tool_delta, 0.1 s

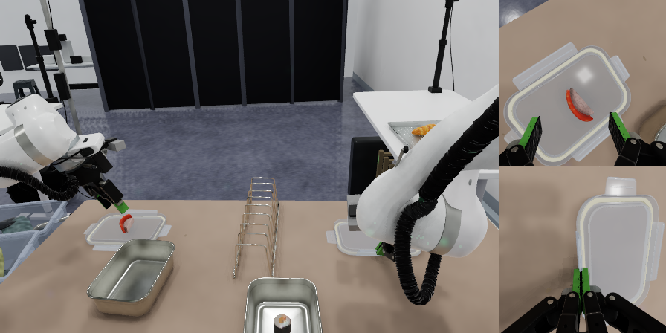R 279 530 650, -9 90 43, 10 -43 90, 3. L -389 483 814, 35 93 15, 75 -18 -63, 84. Camera 557, -2 42 91, 100 5 0

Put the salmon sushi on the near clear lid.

R500500500500500500497 L498498498493508516500
